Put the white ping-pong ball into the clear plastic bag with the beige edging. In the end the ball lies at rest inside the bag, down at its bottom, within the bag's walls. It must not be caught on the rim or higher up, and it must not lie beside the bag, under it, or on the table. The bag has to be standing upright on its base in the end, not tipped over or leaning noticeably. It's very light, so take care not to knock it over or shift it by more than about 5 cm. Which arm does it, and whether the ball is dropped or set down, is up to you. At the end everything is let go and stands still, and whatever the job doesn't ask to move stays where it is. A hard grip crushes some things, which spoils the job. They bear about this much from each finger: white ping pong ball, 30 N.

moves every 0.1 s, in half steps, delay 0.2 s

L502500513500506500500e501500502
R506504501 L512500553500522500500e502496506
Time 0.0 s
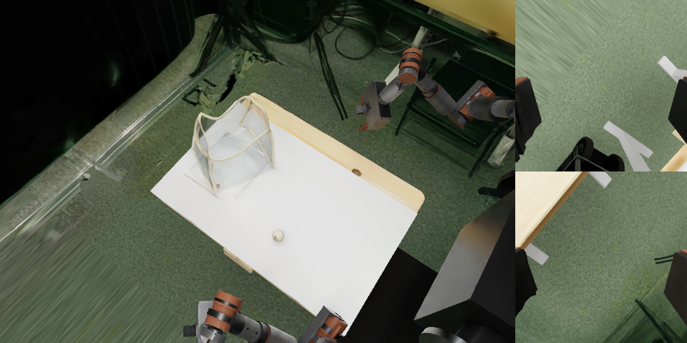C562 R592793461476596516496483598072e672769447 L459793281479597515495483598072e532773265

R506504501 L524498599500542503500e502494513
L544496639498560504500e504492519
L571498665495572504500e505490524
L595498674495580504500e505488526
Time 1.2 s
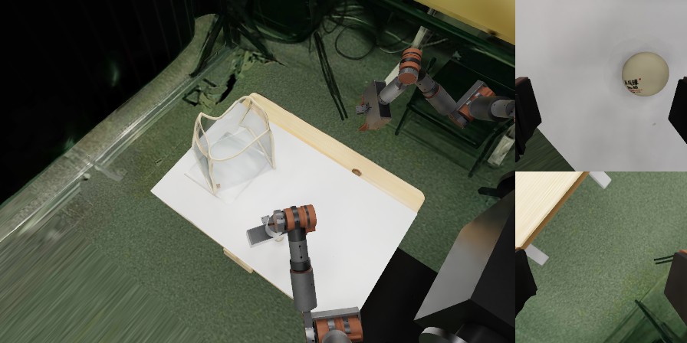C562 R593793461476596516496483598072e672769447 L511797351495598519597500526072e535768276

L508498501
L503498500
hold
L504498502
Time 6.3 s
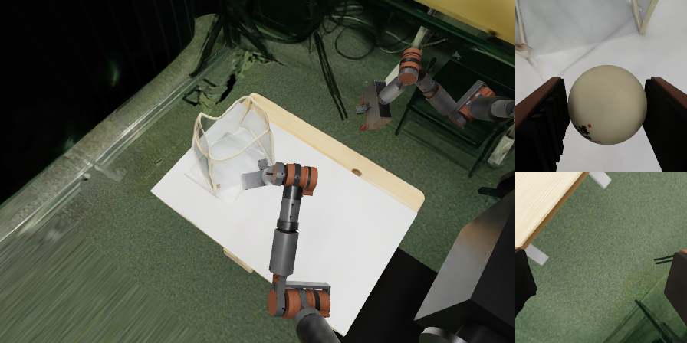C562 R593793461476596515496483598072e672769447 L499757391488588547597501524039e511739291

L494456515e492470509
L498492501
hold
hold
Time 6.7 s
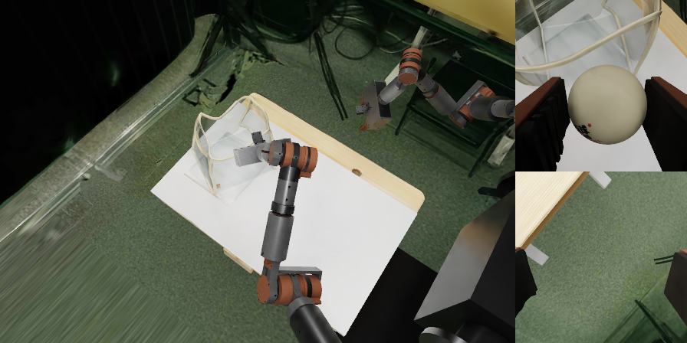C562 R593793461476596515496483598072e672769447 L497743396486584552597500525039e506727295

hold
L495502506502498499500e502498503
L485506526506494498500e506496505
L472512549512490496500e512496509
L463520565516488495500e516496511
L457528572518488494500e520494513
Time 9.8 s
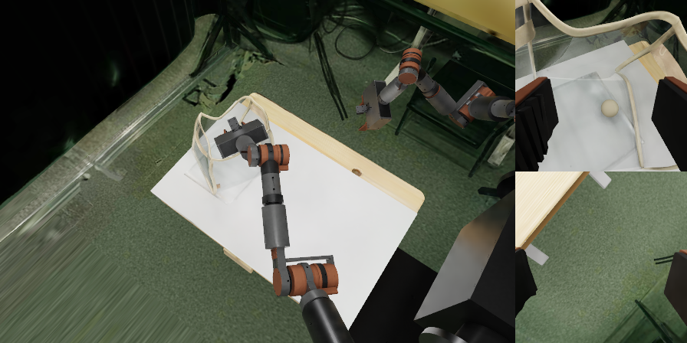C562 R593793461476596516496483598072e672769447 L480752423479566572591486539053e514726299

L510418457e488502494
L508448471e492500496
L503482490e497498500
hold
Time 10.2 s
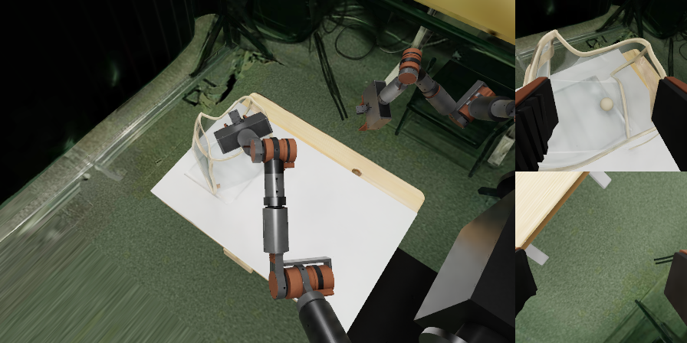C562 R593793461476596516496483598072e672769447 L482735415479565573591486539053e512727298

hold
hold
hold
hold
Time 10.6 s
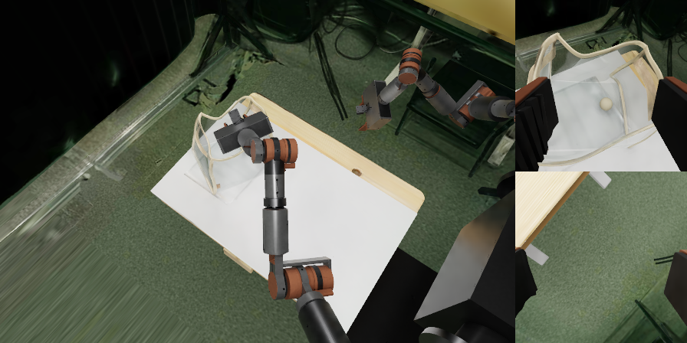C562 R593793461476596515496483598072e672769447 L482734415479565573591485539053e512727297

hold
hold
hold
hold
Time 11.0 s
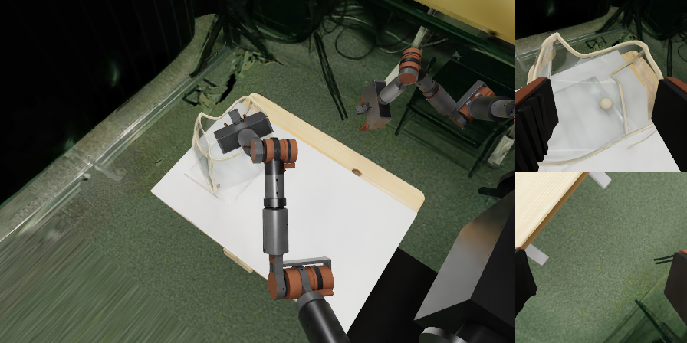C562 R593793461476596515496483598072e672769447 L482735415479565573591485539053e512727297

hold
hold
hold
hold
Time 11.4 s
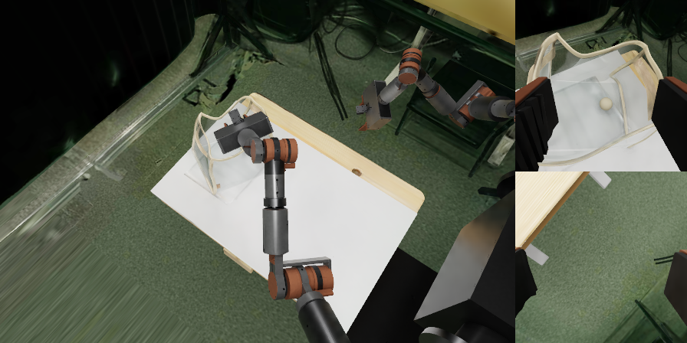C562 R593793461476596515496483598072e672769447 L482735415479565573591485539053e512727297

hold
hold
hold
hold
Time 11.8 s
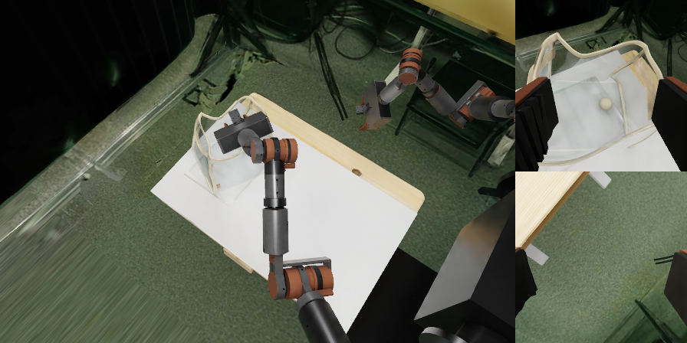C562 R593793461476596515496483598072e672769447 L482735415479565573591485539053e512727297

done
